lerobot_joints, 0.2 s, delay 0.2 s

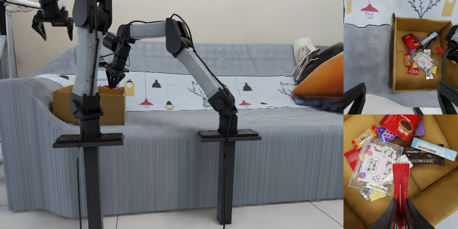R joints 51 132 132 -66 -1 -8, 341 190 155, 25 33 -91, 85 -53 4, 13. L joints 49 77 105 -88 28 38, 231 373 348, 64 2 -77, 5 -100 2, 90. Camera -790 80 226, 97 -14 -18, -14 -99 0
{"right_j1.pos": 50.7, "right_j2.pos": 131.8, "right_j3.pos": 132.5, "right_j4.pos": -66.0, "right_j5.pos": -1.1, "right_j6.pos": -7.7, "right_grip.pos": 13, "left_j1.pos": 48.7, "left_j2.pos": 76.7, "left_j3.pos": 104.6, "left_j4.pos": -88.0, "left_j5.pos": 28.1, "left_j6.pos": 38.1, "left_grip.pos": 92}

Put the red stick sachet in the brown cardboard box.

{"right_j1.pos": 51.9, "right_j2.pos": 135.9, "right_j3.pos": 131.4, "right_j4.pos": -55.9, "right_j5.pos": -3.5, "right_j6.pos": -11.3, "right_grip.pos": 8, "left_j1.pos": 48.7, "left_j2.pos": 76.7, "left_j3.pos": 104.6, "left_j4.pos": -88.0, "left_j5.pos": 28.1, "left_j6.pos": 38.1, "left_grip.pos": 92}
